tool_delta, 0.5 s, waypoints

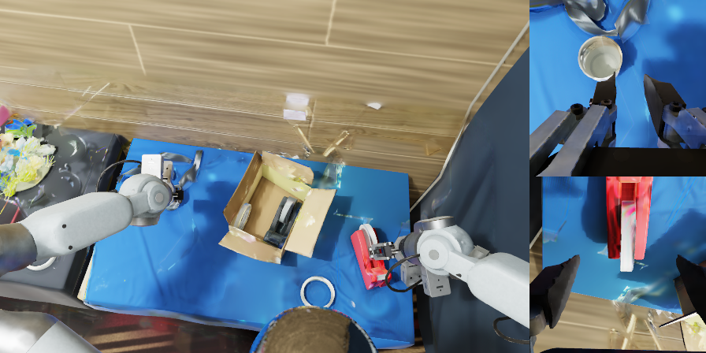R 329 1035 356, -7 94 33, -98 -1 -20, 75. L -226 1065 517, 1 89 45, 100 0 -2, 23. Camera 1181, 2 88 47, 100 -2 0

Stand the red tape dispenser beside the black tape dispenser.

R501502604500500499501 L500500500500500500499
